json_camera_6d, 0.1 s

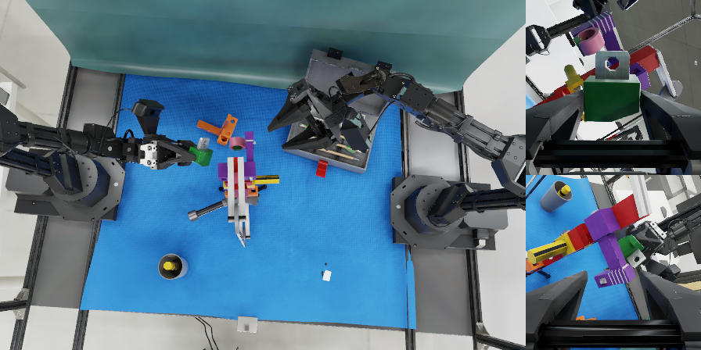R 35 -75 730, -83 49 26, -53 -56 -63, 50. L -140 -41 801, 92 8 -38, -38 9 -92, 48. Camera 1047, 1 -25 -97
{"right": {"position": [0.035, -0.075, 0.730], "rotation": [0.164, 0.665, -0.729, -0.529, -0.564, -0.634], "gripper": 0.050}, "left": {"position": [-0.140, -0.041, 0.801], "rotation": [0.039, -0.993, -0.115, -0.381, 0.092, -0.920], "gripper": 0.048}}

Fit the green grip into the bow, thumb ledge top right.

{"right": {"position": [0.034, -0.050, 0.743], "rotation": [0.073, 0.551, -0.831, -0.492, -0.705, -0.511], "gripper": 0.050}, "left": {"position": [-0.145, -0.006, 0.815], "rotation": [0.006, -1.000, -0.015, -0.297, 0.012, -0.955], "gripper": 0.004}}
